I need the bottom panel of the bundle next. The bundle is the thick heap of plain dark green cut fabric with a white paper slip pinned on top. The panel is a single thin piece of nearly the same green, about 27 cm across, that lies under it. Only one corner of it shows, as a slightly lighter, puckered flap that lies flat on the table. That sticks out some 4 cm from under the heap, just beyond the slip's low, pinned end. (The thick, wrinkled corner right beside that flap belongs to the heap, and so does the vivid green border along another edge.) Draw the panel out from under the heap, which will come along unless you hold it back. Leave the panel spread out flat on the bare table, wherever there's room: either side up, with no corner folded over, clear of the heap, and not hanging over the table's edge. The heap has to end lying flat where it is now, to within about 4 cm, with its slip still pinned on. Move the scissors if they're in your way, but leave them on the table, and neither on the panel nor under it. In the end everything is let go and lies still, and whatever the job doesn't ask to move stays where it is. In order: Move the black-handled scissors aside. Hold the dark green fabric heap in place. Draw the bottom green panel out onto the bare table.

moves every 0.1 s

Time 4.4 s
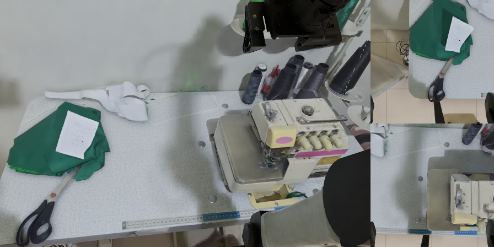C548 R543560350491588548598500518098 L415564327494590543599498517098

L503515498497502500493
L506529496494504500493
L508540493492506500500
L509539494493507501493
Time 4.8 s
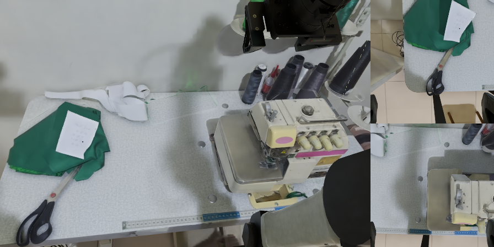C548 R543560350491588548598500518098 L417575325498594535599497514090

L508537495495508502493
L508536496495508503500
L507537496495508503493
L507537496495508503493
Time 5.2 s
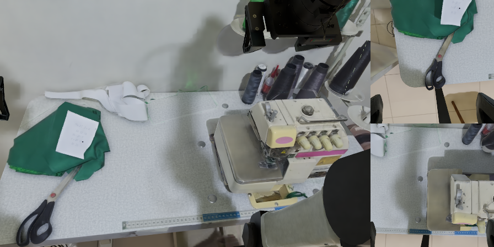C548 R543560350491588548598500518098 L420589322500597526600498506081

L506537496495508503500
L506537496494508502493
L507538496494508502493
L507539496494507502500
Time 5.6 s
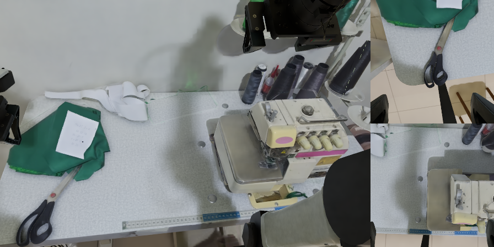C548 R543560350491588548598500518098 L423602320501598518600499499073

L507542496493507502493
L507543496492507501493
L506543497492508501500
L507543497492508501492
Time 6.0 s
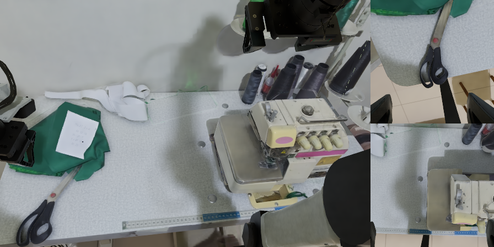C548 R543560350491588548598500518098 L425616318502600509600499492065

L507543496492508502493
L507542496492508502500
L505543496494506501500
L503543498496504501500
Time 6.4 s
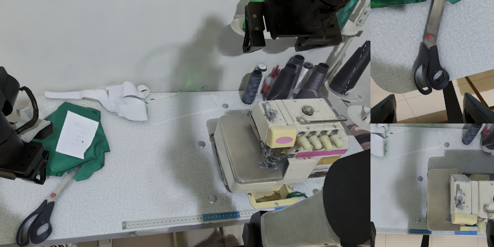C548 R543560350491588548598500518098 L428631316502600500599498485059

L502541499497503501500
L501529501499503501500
L501524503
L500520502
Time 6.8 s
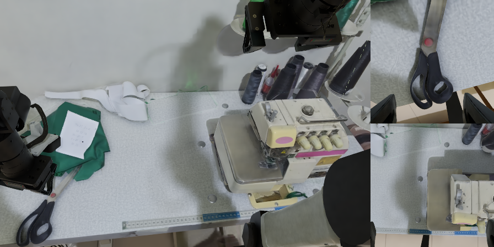C548 R543560350491588548598500518098 L428641316501600499599498484059

L500521500
L501519498
L501516498
L501513498
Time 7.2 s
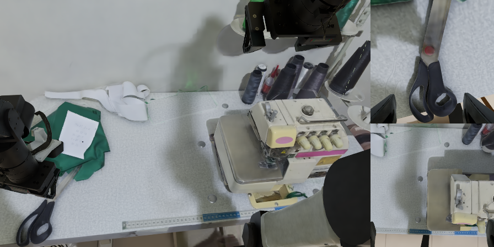C548 R543560350491588548598500518098 L428646317501600500599499483059

L501512497
L501511496
L501511495
L501511494
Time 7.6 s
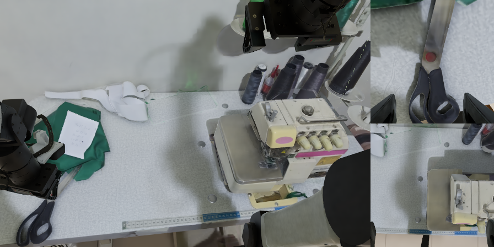C548 R543560350491588548598500518098 L428649317501600501599499483059

L501508494497501500500
L501505494497501500500
L501503494497501500500
L502503493497501500500
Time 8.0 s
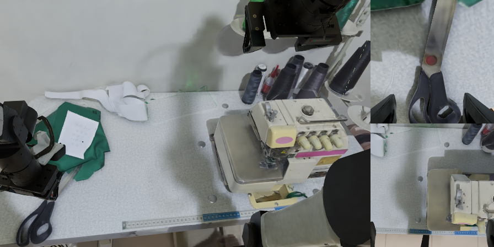C548 R543560350491588548598500518098 L428650318501600501599499483059

L502502492496501500500
L502502492497501500500
L501502493497501500500
L501501494
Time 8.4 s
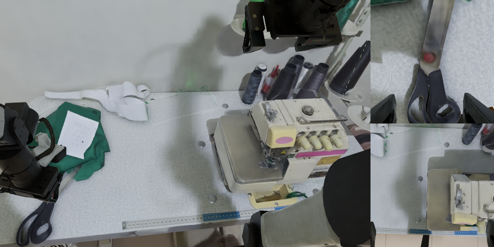C548 R543560350491588548598500518098 L428651317501600500598499483059

L501500496
L501500498
hold
hold
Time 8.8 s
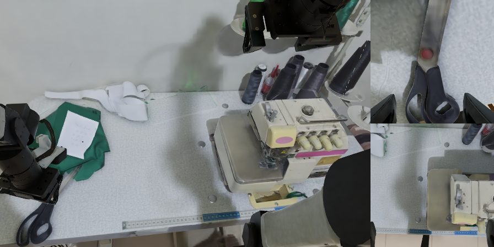C548 R543560350491588548598500518098 L428651316501600498598499482059

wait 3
L499502501
L499505501
L499506501
L499507502
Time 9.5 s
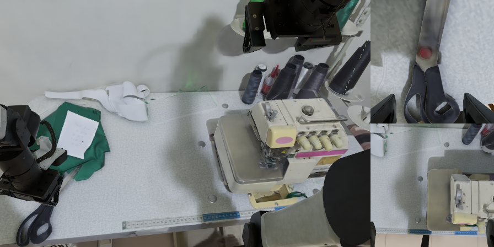C548 R543560350491588548598500518098 L429652315501600496598498482059

L498508502
L498508502
L498509502
L498509503502501500500
